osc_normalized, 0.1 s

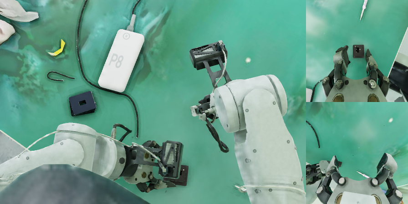R 436 -18 88, 14 15 -98, 77 -64 1, 121. L 259 -10 53, 34 -69 -64, -90 -44 0, 47. Camera 201 0 1043, 16 11 -98, 55 -84 0

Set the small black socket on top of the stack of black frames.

[0.000, 0.000, 0.000, 0.000, 0.000, 0.000, -1.00, 0.002, -0.002, -0.049, 0.000, 0.000, 0.000, 0.23]
